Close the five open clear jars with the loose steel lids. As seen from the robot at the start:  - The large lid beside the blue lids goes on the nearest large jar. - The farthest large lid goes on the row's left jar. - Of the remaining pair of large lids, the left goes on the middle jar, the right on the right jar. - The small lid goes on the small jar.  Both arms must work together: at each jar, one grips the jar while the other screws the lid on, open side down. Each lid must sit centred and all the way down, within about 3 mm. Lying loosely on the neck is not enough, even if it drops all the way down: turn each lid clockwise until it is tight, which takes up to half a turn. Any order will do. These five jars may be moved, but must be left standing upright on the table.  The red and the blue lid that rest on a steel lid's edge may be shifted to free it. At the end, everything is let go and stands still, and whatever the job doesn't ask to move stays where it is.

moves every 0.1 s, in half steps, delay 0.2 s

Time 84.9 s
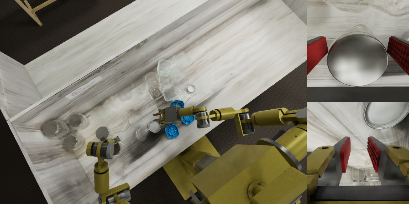C578 R504796288435576497505500400026e631759291 L436791246502600503583497556081e445739179

R502502494500498490500 L508462522504502502500
R502500494500498490500e478480516 L518486538508506502500
R502500494502498490500e480480518 L538492566514510504500
R504502494502498490500 L554488590518514506500
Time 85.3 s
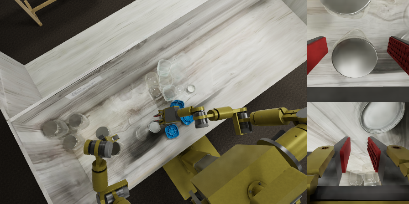C578 R505796287441580495507499400026e627756292 L438784250501600505584496554081e445736184

R504504494500498492500 L564488604520516508500
R504504494500498492500 L566486608522516508500e540512548
R504506496502498492500 L568486610522518508500e542512546
R502504496502498494500 L568486610522518508500
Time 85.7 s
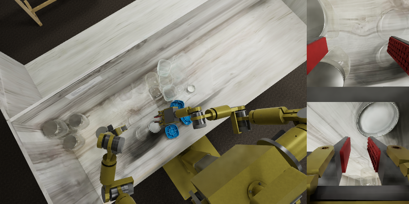C578 R507798285447585495508499400026e623753294 L450782271497598520590494544081e451738191

R500506498e494490512 L568486608522518508500
R500508498500498498500e498492514 L568486608522518508500
R502510502 L568488610522518508500
R500508500 L566488610522518508500
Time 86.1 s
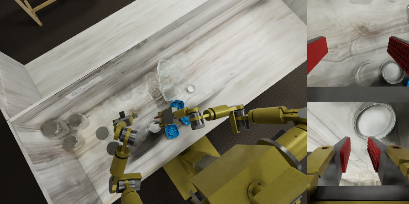C578 R507799284449586495509499400026e621751295 L463779292495594535594493532081e457739199

R500508500 L566486608522516508500
R500510500 L568486608522516508500
R500510500 L568486608522518508500
R500508500 L568486608522518508500
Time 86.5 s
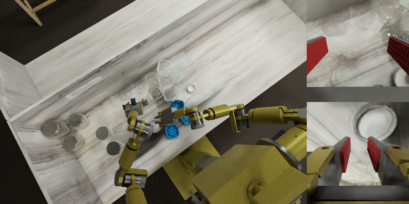C578 R507800285450586495509499400026e621751296 L478776318496585553598494517081e466738208

R500506500 L566488606522516508500
R500504500 L566488604522516508500
L544500582514512506500
L524514560506506502500
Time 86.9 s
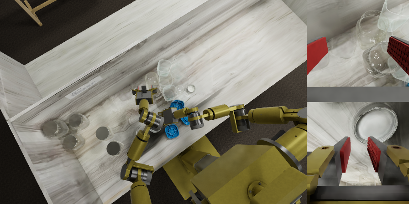C578 R507802284450586495509499400026e622751296 L493773342499574567600498504081e473735214

L510514540
L502514524
L500508512
hold
